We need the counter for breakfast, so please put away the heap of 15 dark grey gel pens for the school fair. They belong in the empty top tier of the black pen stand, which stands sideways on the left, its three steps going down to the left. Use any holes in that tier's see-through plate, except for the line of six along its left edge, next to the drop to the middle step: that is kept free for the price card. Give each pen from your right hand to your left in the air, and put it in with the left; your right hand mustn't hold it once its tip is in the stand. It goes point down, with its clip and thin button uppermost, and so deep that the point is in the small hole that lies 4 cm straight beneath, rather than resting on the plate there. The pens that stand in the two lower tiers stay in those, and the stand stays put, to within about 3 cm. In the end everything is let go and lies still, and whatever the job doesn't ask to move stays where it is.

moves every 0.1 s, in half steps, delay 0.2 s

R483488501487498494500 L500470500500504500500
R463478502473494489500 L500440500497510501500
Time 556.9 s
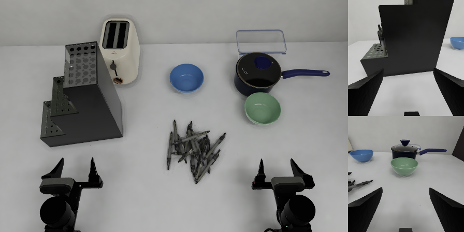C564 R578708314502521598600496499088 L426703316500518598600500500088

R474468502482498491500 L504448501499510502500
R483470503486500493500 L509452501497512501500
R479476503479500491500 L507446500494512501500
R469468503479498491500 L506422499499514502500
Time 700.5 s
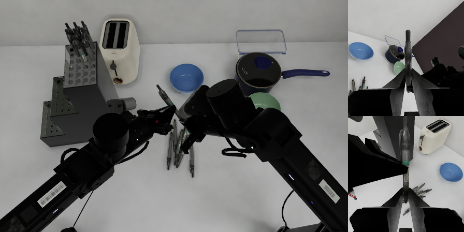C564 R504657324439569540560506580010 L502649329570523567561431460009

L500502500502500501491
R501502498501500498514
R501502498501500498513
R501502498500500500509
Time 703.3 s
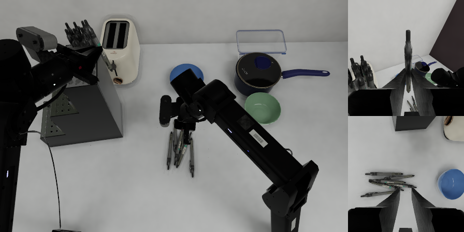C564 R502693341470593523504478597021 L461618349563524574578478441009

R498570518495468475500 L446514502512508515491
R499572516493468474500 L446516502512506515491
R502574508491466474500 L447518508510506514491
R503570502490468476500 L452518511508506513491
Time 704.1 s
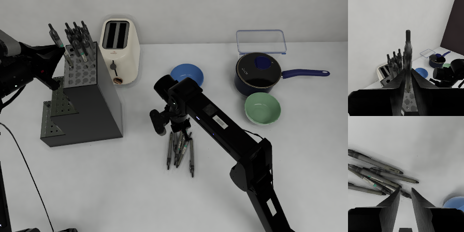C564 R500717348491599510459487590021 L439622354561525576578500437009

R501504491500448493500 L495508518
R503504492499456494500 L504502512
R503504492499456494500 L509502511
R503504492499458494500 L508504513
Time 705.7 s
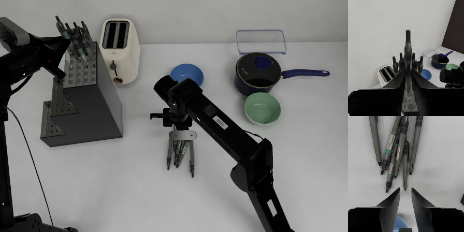C564 R499717348490599510401491496021 L440626362561525575577500437009

R506506492
R502506494
R499504497
hold
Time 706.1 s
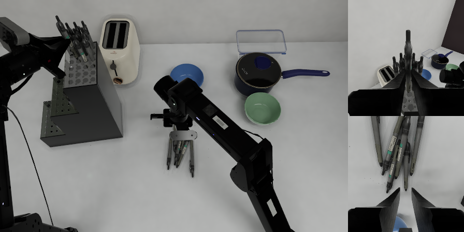C564 R500717347491599509400492496021 L440626362562525575577500436009

hold
hold
hold
R497524508503500502500 L499512497498500499492
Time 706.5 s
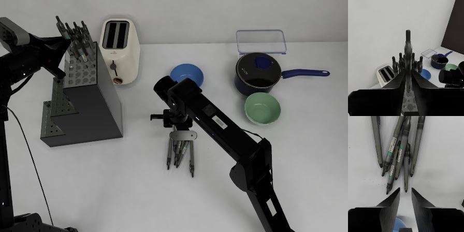C564 R500717347491599508400492496021 L440626362562525575577499436009

R493550517508500503500 L498524496
R492554519508500503500 L498524499
R492542519506500502500 L497516501
R497530512 L497508501
R500528507 L496508502
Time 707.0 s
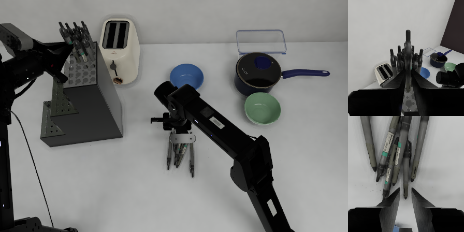C564 R499726349490599510401490496021 L441630362562525574577499436009

R500518507 L496508507
R500512507 L494508508
R501508506503500499479 L491508503
R501508506503500499479 L489508498
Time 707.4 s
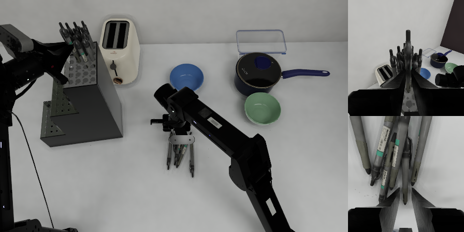C564 R498729349490599509401491496021 L441630362563524574576499435009

R501508503501500498491 L494508494
R501508503501500498491 L500510493
R502496508501500498491 L498510499
R501484513 L494510506
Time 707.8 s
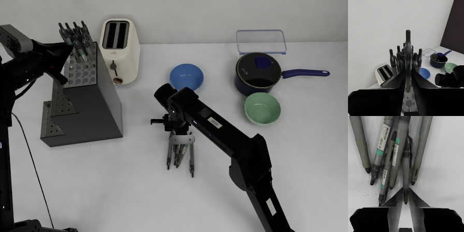C564 R498729349490599510401491495010 L440630361563524574576499436009

R503462509500504500491 L496512507
R506440506502508501491 L498512506
R502430494501520506491 L497524505
R500428486502532508491 L497536505
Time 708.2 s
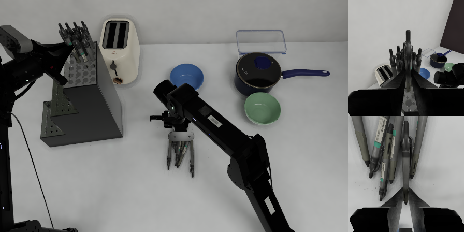C564 R498725352490599511401490496010 L440630361563524574576499435009

R497424479503538514491 L498546506494498498492
R493422478504540515491 L498556506491498499492
R492426476502540516491 L498562506487496498492
R493430474502540516491 L496568507482496498492
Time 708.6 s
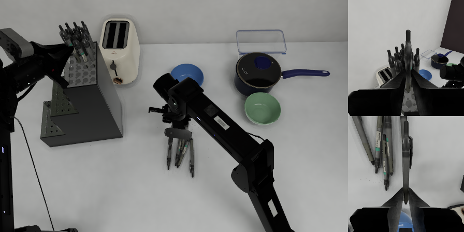C564 R497711349485598516403483516010 L441630361564519575575505434009

R495452482501526510491 L494568508478496497492
R496454485501524510491 L494564508476496496492
R498458484501524510491 L494562508474494495492
R497452483502524511491 L494562508473494497492
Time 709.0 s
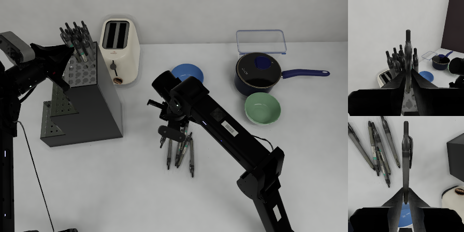C564 R496702346482597519409476534010 L441630360564516575575508434009

R495464489502516508491 L494562508473494497492
R497472491500514507491 L494566508473494497492
R498474492500514507491 L494568508473494497492
R497470491500512507491 L494564508473494497492
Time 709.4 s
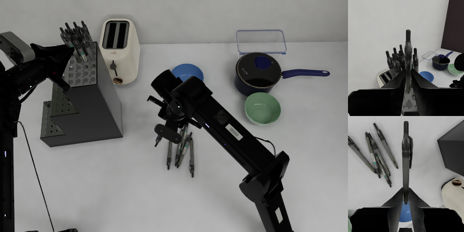C564 R496696344480596521414472543010 L441630360564516575575508434009

R496470492503510507491 L494564508473494497492
R497474493503510507491 L494566508473494497492
R497476493501510506491 L494566508473496497492
R497476493501510506491 L494564508473496497492
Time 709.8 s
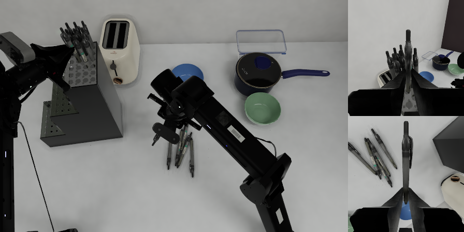C564 R495693342478595523418470548010 L441630360564516575575509435009

R497478493501510506491 L494564508473496497492
R499484494502506504491 L494566508472496495492
R501484498 L494568508472494495492
R500488500 L494568508472494495492
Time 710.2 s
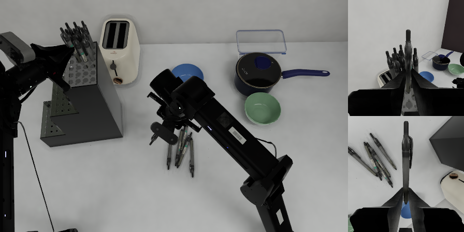C564 R495691341478595524421468552010 L441630360564516575575509435009

R500492500 L494566508473496497492
R497490501 L494564508473496497492
R499488502 L494564508473496497492
R497490501 L494566508472494495492
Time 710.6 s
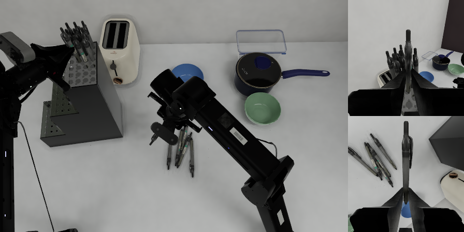C564 R495690341478595524421468552010 L441630360564516575575509435009

R500496500 L494568508472494495492
L494568508473494497492
L494564508473496497492
L494562508473496497492
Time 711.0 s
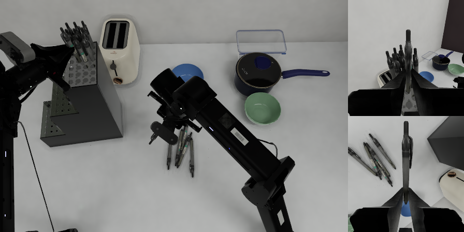C564 R495689341477594525421467552010 L441630360564516575575509435009

L494566508472496495492
L494568508472496495492
L500500500500500500492
hold
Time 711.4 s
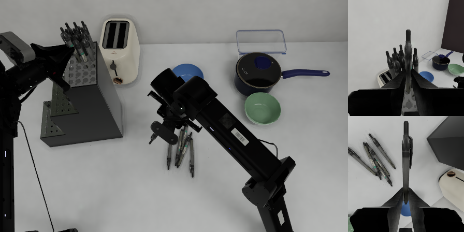C564 R495689341477594525421467552010 L441629360564516575575509434009

L499508502
L498512503
L498512503
L498500503
L497490501
L495486504488496499492
L494484506484494499492
L493490510479494498492
L493494510478494497492
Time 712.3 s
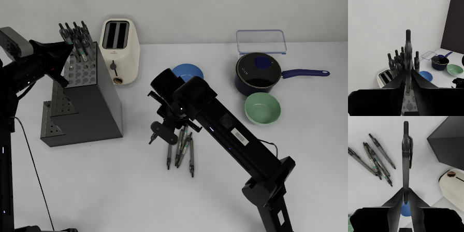C564 R495689341477594525421467552010 L441627361563520575576504435009

L494500506487496498492
L497502501493498500492
hold
hold
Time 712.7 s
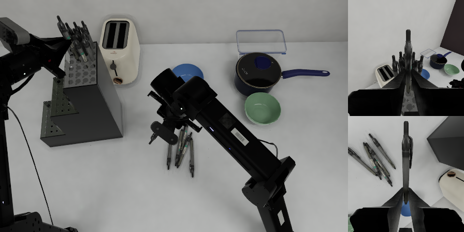C564 R495689341477594525421467552010 L440627363562526574577496436009

hold
L497496501
L497496501
hold
hold
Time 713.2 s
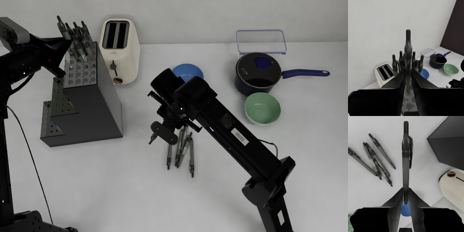C564 R495689341477594525421467552010 L440627362562527574577496437009

hold
L497510498508498498492
L496520495514500497492
L498516499513500499492
L500510500508502498492
L501506498
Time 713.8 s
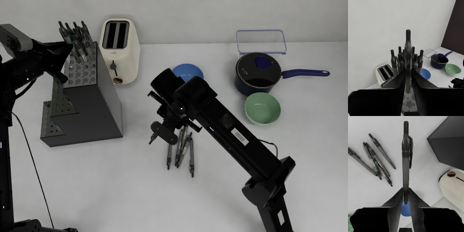C564 R495689341477594525421467552010 L440630362562523575577499437009

hold
L501500503
L499500504
L497500501
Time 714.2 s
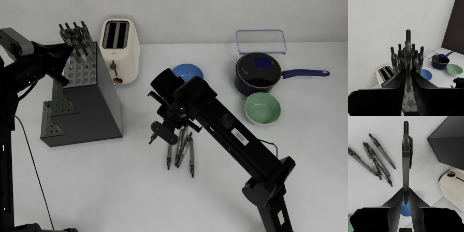C564 R495689341477594525421467552010 L440631362562521575577500436009

L493498496
L497498493
L506500492
L501502498
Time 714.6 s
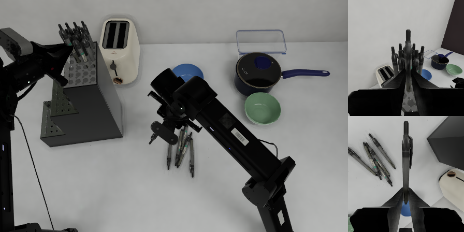C564 R495689341477594525421467552010 L440631362563521575577500436009

L497502505
L499504504
L503504502
L504514501
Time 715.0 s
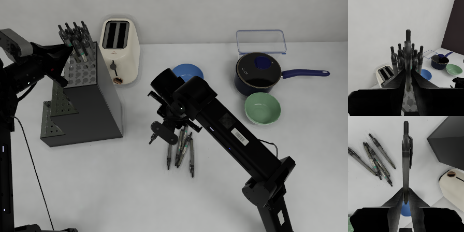C564 R495689341477594525421467552010 L440631362563521575577500436009

L502524501
L501518503
L500514500
L500514500
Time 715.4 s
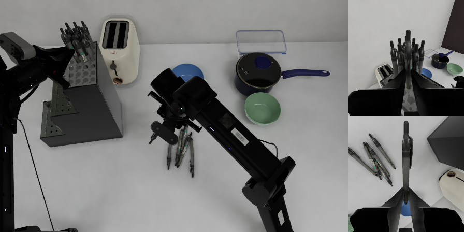C564 R495689341477594525421467552010 L440635362562521575577499436009

L500516500
L500514500
L500514500
L500514500
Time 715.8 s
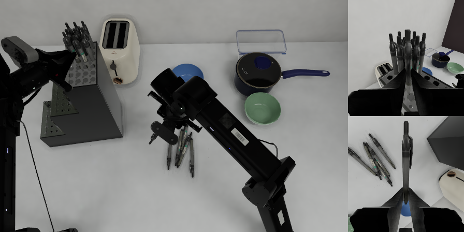C564 R495689341477594525421467552010 L440637362562521575577500436009

L502512501
L500506500
hold
hold
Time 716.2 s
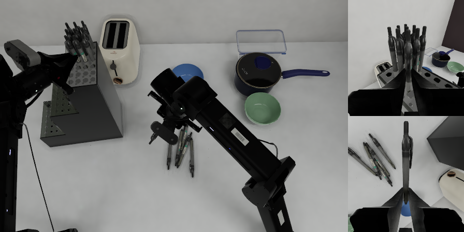C564 R495689341477594525421467552010 L440639362562521575577500436009

hold
R501486498497514508491 L500502500500498500514
R501472498494528516491 L500502500498498499509
R502462494493536522491 L502500501498500499506
R502462489490538522491
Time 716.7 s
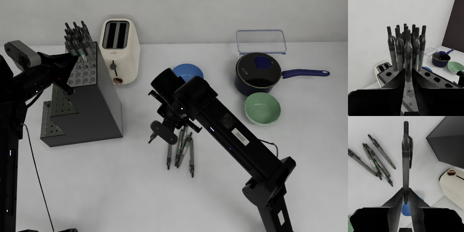C564 R495687342475593526427465558010 L440640362561521576578500437018

R503466488488540521491 L493496488
R504468486488540521491 L485490476
R507468483487538523491 L482476459500502500508
R507468483489538524491 L480468448500502500508
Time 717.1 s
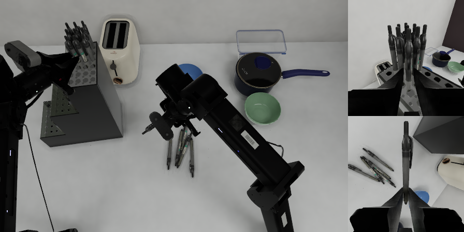C564 R496680340470591528448460576010 L439639360562521576577499437018

R506470484487538523491 L502470436500502500505
R506470484486538524491 L520478431
R508472481486538524491 L533488433493502496500
R508472481486538524491 L538496436488500489500
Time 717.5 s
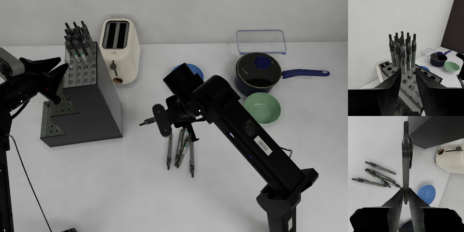C564 R498674337465589529473460588010 L438633349561520576578500437025

R506472480486536524491 L545504444482498483500
R506472480485536526491 L551506450480496479500
R508472481485536526491 L553508456480496479500
R508472481485536526491 L555508457480496479500
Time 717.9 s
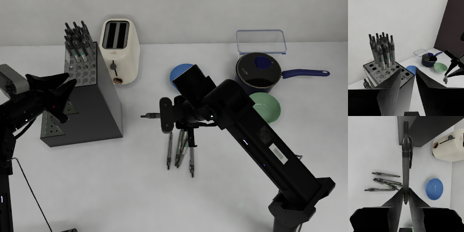C564 R501670332460586531500466594010 L447632337564521574577489437025

R508472481485536526491 L557510461480494479500
R508472481485536526491 L558512464480494479500
R507470483483536525491 L559512470480494479500
R506468484483534525491 L559510472480494479500
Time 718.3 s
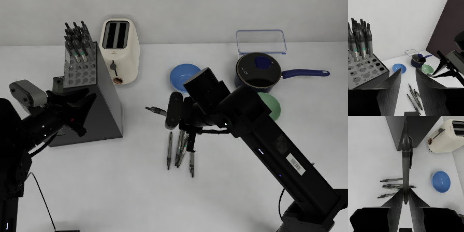C564 R503665329455583532522476594010 L458633329566521572575473439025

R504468483481534525491 L559512477482492481500
R502468482481534525491 L558514479482492481500
R494468491481534525491 L558516486482492481500
R485468497481532525491 L560516490482492481500
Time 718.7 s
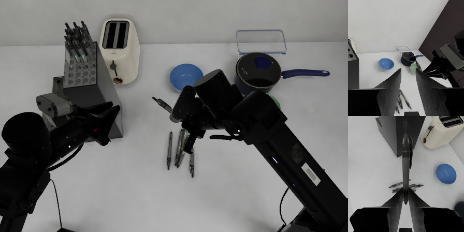C564 R505659325450580534548493588010 L473637323569523569570455445025

R486480500489520517491 L556518499483492482500
R493492500494508508491 L545520504487492484500
R496496502 L535514505490492486500
R496496502 L519504503497494491500
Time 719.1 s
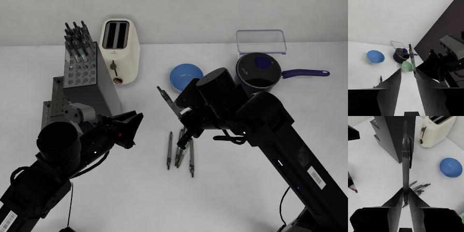C564 R503656324447577534559506580010 L483641321569524568567443452025

R498496503 L514502507497496493500
R498496503 L516504508497498493500
R498496503 L517508507496498492500
R498496503 L513506506497498493500
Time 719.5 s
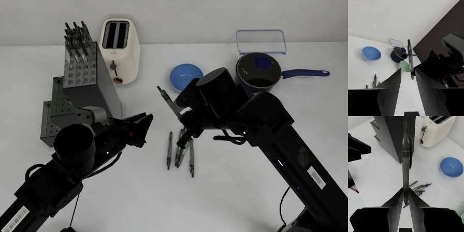C564 R503656324446577534560506580010 L489644321569524568564436457025

L512502508499496494500
L512502508498496496500
L511504505498498496500
L509504504498498496500
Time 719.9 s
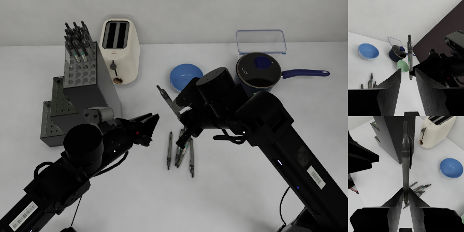C564 R503655324446577534560506580010 L492646322570524568562433459025

L505500503
L502498504
L498496503
L498496503
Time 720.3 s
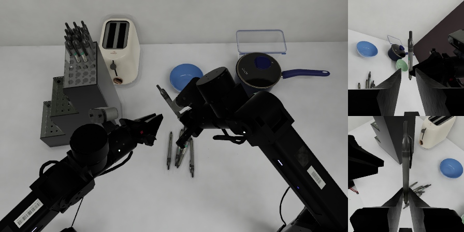C564 R503655324446577534560506580010 L493647323570524567561432461025

L498496503
L499496502
L499496502
hold
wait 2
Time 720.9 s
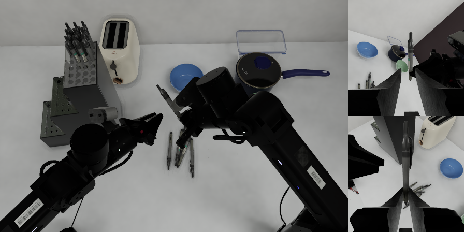C564 R503655324446577534560506580010 L493646323569523568561432461025

L522504514
L545508530
L544510532
L531506526
L515498517
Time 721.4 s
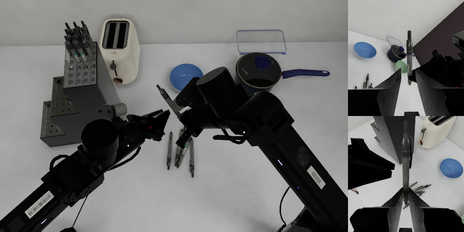C564 R503655324446577534560506580010 L499649327569525568562432461025

L509496511
L504498505498500499475
L502498501498500499475
L500498500499500502488
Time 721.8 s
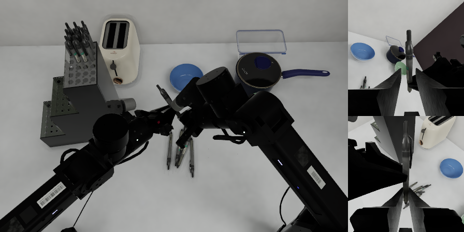C564 R503655324446577534560506580010 L501649329570523568562432460013

L499500502499498502491
L499502502499498502491
L499502502500498500491
R501502498501500498514
